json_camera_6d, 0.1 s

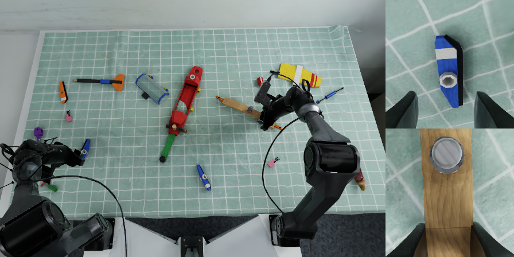R 261 -41 974, -23 21 95, 49 -82 30, 30. L -406 87 881, 7 8 99, -93 -37 9, 40. Camera 928, 0 -36 -93
{"right": {"position": [0.261, -0.041, 0.974], "rotation": [-0.840, -0.537, -0.079, 0.493, -0.816, 0.302], "gripper": 0.030}, "left": {"position": [-0.406, 0.087, 0.881], "rotation": [-0.372, 0.927, -0.045, -0.925, -0.367, 0.094], "gripper": 0.040}}

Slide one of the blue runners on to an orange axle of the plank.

{"right": {"position": [0.261, -0.041, 0.974], "rotation": [-0.840, -0.537, -0.079, 0.493, -0.816, 0.302], "gripper": 0.017}, "left": {"position": [-0.410, 0.096, 0.887], "rotation": [-0.323, 0.943, -0.077, -0.943, -0.314, 0.111], "gripper": 0.039}}
